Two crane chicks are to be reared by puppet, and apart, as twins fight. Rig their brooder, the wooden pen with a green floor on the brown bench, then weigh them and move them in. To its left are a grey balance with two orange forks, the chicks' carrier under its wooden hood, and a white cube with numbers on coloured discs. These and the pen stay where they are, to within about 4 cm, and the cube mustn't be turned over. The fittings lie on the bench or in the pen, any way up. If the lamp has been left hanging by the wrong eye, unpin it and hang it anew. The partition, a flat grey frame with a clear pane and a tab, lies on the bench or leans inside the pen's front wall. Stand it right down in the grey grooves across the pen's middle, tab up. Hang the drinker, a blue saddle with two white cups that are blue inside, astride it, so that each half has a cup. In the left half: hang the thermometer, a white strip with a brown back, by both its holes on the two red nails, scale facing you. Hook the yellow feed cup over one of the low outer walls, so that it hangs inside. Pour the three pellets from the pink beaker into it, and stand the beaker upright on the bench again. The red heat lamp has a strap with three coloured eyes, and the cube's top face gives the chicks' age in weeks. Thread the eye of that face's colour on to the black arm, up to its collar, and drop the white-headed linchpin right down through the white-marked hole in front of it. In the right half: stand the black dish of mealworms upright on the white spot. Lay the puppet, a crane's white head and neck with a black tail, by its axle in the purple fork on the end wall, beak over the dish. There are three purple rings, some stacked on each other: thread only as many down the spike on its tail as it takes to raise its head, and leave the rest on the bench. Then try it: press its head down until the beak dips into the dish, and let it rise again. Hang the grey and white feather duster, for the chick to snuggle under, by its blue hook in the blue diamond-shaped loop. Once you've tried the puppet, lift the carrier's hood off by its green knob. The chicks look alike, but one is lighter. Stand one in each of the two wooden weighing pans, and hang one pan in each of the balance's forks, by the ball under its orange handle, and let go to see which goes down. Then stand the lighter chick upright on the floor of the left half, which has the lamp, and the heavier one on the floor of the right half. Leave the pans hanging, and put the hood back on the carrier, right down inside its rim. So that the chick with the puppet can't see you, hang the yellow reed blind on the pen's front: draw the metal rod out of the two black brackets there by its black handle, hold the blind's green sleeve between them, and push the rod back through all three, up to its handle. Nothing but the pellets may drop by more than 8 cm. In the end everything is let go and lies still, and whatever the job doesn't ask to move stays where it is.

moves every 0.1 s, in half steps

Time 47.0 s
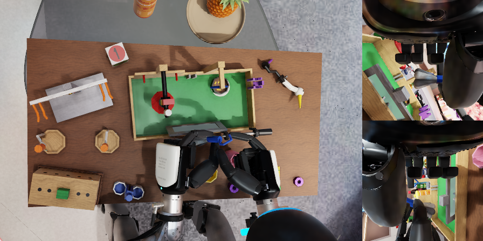C601 R558667226423516562437463431037e617637150 L551670229580519557448474582014e493646150

R479502511500496500500
R484506503
R486504501
R484502505
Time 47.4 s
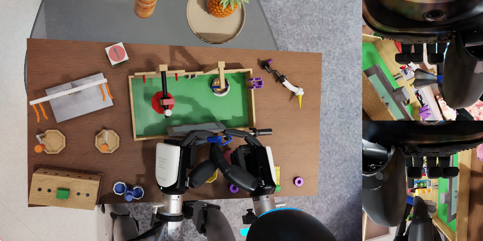C601 R555668228422517560438464430037e616640151 L551670229580519557448474582014e493646150

R482500507498496502500
R482502507
R482502505
R486502501
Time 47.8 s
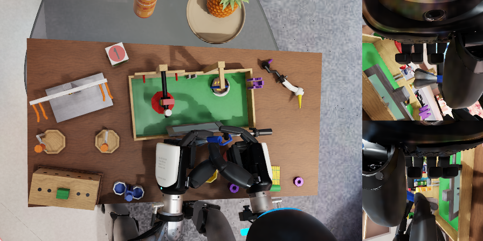C601 R553668229421517559439463430037e615642153 L551670229580519557448474582014e493646150

R492502498
R496498498500498502460
R498496498500500502460
R498496500500500502491
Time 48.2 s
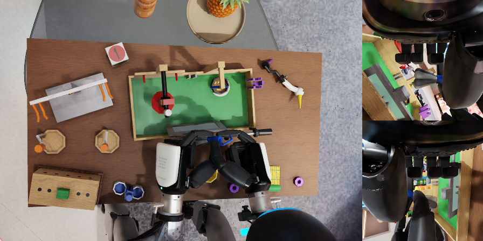C601 R552668229421517559440462430013e615642153 L551670229580519556449475582014e493646150

R500498500500500500493
R498498500500500502493
R498498500500500502493
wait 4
L500500500500498500532
L500500500500498500532
L500500500500500500518
L504502498498502500505
